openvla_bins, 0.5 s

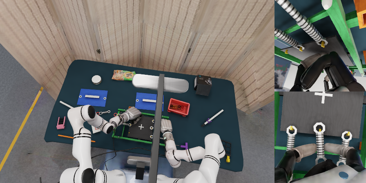R 131 251 1150, -36 41 84, 6 -88 46, 12, tips 14 97 113, 4 114 148, -8 77 94, -25 82 78, -43 75 77. L -6 215 1181, 36 80 48, 66 -58 48, 1, tips 13 98 104, 43 105 136, 34 76 79, 51 74 70, 61 80 51. Camera 1205, 2 -46 -89

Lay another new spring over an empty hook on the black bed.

128 132 136 128 128 128 0 128 128 128 128 128 128 128 128 128 128 128 128 128 128 128 128 128 128 128 128 128 0 128 128 128 128 128 128 128 128 128 128 128 128 128 128 128
